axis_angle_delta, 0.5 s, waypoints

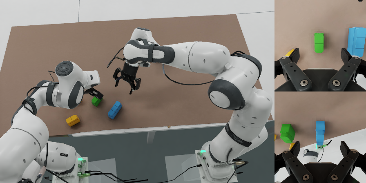R 331 78 111, -51 35 -79, -57 -82 0, 88. L 316 237 126, 14 -11 -98, -58 -82 1, 87. Camera -161 27 1131, 43 -2 -90, -7 -100 -1

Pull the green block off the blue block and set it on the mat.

right position: 0.0 0.0 0.0
left position: 0.0 0.3 0.3; rotation: 0.91 -0.31 0.27 0.8; gripper: 8.8
